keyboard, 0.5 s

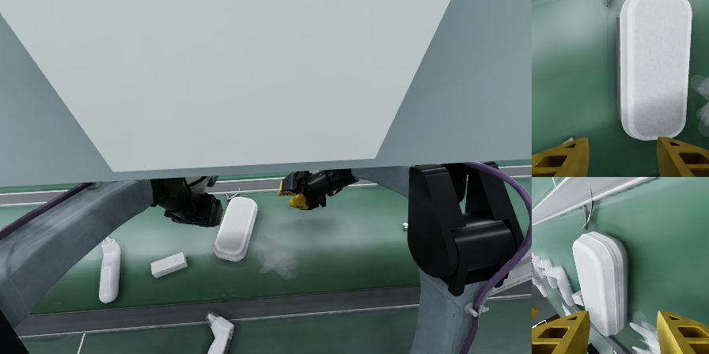R 58 551 390, -75 66 7, 64 75 -14, 40. L -140 501 301, 17 95 27, 97 -12 -20, 39. Camera 632, 0 77 64, 100 0 0

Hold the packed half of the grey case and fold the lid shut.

R> r1 s1 L> s1
